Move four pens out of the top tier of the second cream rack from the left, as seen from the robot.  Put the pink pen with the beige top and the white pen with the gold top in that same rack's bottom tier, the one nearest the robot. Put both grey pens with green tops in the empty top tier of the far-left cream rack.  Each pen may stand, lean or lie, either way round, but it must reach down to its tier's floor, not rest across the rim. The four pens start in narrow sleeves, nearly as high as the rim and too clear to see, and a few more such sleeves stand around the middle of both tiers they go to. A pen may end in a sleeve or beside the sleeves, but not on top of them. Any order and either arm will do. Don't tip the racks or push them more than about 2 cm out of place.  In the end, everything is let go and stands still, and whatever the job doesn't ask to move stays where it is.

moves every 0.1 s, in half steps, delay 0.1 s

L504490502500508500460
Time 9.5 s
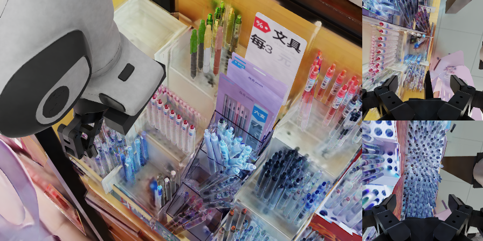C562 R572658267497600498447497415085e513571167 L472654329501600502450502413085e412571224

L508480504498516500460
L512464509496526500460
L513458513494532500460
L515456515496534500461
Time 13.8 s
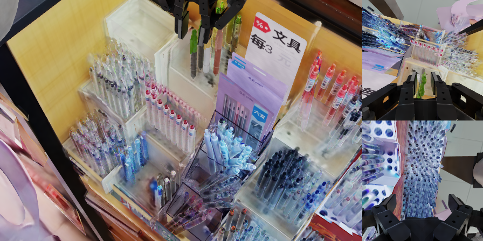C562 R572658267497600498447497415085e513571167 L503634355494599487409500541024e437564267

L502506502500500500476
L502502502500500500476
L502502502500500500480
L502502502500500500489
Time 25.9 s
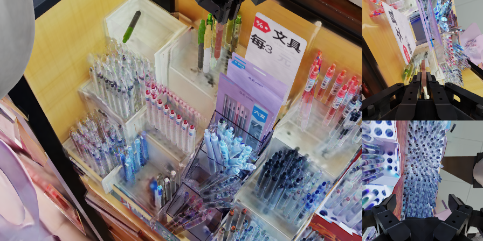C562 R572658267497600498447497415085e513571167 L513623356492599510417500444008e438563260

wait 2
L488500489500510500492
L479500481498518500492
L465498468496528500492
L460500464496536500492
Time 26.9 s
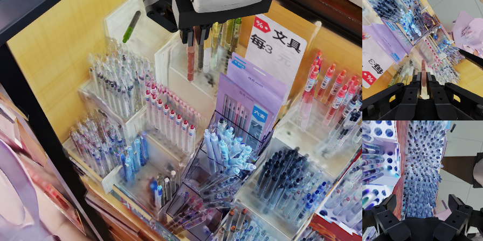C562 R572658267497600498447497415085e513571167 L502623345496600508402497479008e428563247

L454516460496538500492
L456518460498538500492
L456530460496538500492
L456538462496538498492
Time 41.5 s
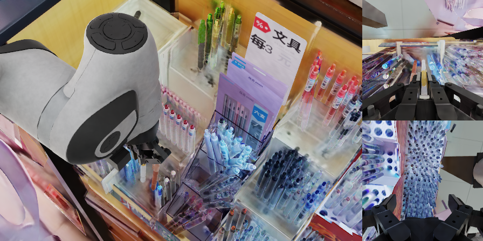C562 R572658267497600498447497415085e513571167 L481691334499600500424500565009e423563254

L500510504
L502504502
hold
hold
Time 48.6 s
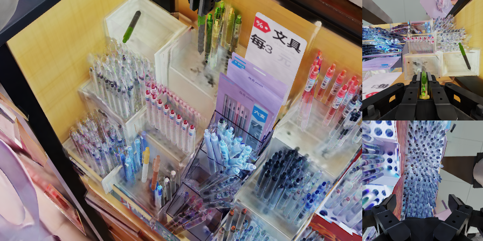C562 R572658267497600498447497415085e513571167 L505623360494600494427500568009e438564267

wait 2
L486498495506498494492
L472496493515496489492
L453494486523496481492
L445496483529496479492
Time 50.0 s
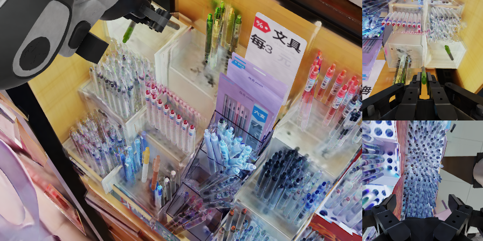C562 R572658267497600498447497415085e513571167 L487626357530585543420498560009e405571231

L480542501529496479492
L486554499527496479492
L492540500517496487492
L496532502510498492492
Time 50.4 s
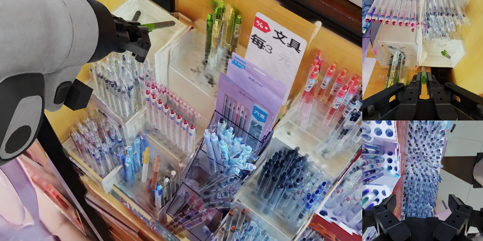C562 R572658267497600498447497415085e513571167 L483635357540570559417500557009e401575225

L500520504508498494492
L498534504508498494492
L496534500506500496492
L500518504
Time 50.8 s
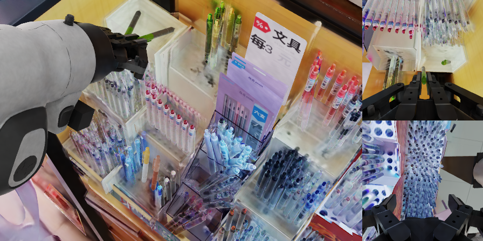C562 R572658267497600498447497415085e513571167 L482641357542565563417500555009e402574226

L500514504
L504516502
L504516502
L502514502
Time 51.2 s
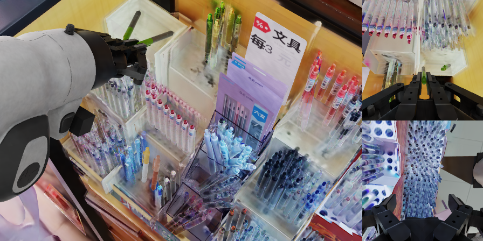C562 R572658267497600498447497415085e513571167 L482644358542565564417500555009e403573228

L502516502
L502510502
L504504500
hold
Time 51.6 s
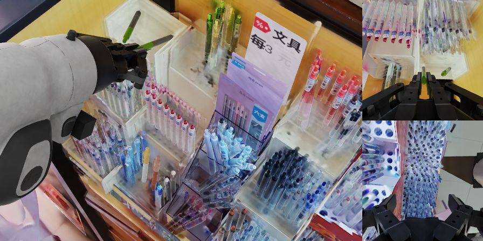C562 R572658267497600498447497415085e513571167 L482647358542565564417500555009e404572229

hold
hold
hold
hold
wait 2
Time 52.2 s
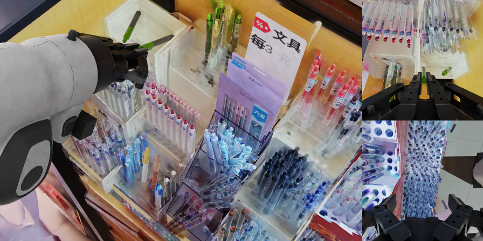C562 R572658267497600498447497415085e513571167 L482647358542564564417500556009e404572229

hold
L500500502500500500516
L500500502500500500516
L500500500500500500515
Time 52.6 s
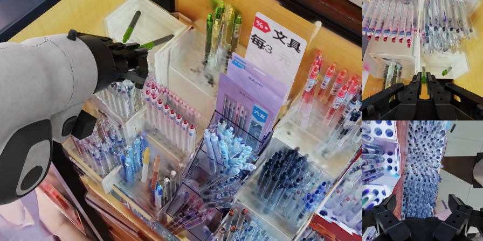C562 R572658267497600498447497415085e513571167 L482646358542564564417500556013e404572229

L500500498500500500506
L496480490
L495460482
L490440465490498506500
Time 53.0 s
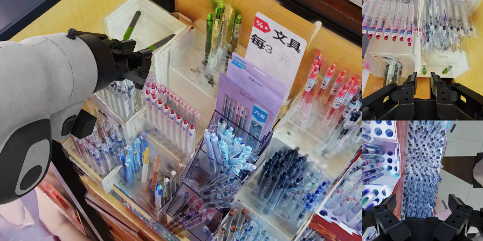C562 R572658267497600498447497415085e513571167 L482644357543564564417500556024e403573227

L484436457481498513500
L486434455475500517540
L490438455475500517540
L496458462479500513540
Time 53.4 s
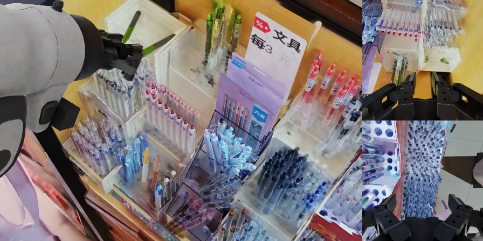C562 R572658267497600498447497415085e513571167 L480631349536575555417500555032e396582216

L496464468484500509540
L495484482492500504540
L498494492496502502532
L502502498500502500524
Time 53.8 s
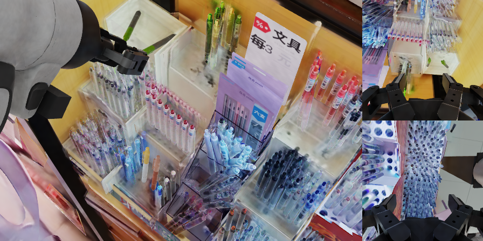C562 R572658267497600498447497415085e513571167 L479625344532582548417500555066e394584215

L502502498500500500515
L502500498500500500507
hold
hold
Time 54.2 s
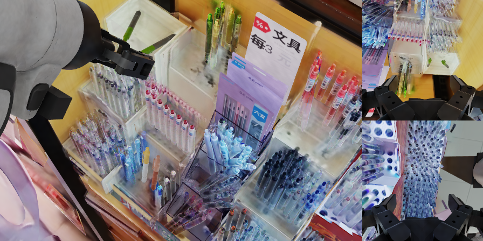C562 R572658267497600498447497415085e513571167 L479626344532582548417500555085e394584215

hold
hold
hold
hold
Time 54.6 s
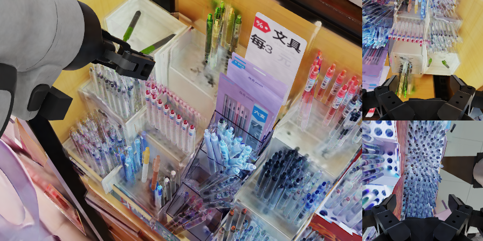C562 R572658267497600498447497415085e513571167 L479626344532582548417500555085e395584215

hold
hold
hold
hold
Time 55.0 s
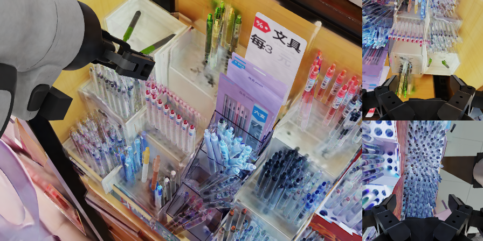C562 R572658267497600498447497415085e513571167 L479626344532582548417500555085e395584215

hold
hold
hold
hold
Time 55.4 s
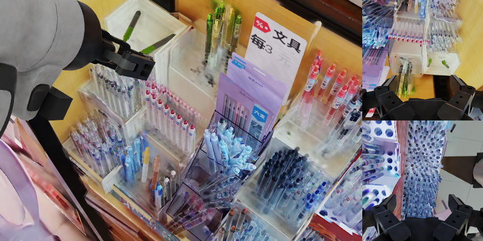C562 R572658267497600498447497415085e513571167 L479626344532582548417500555085e395584215

done
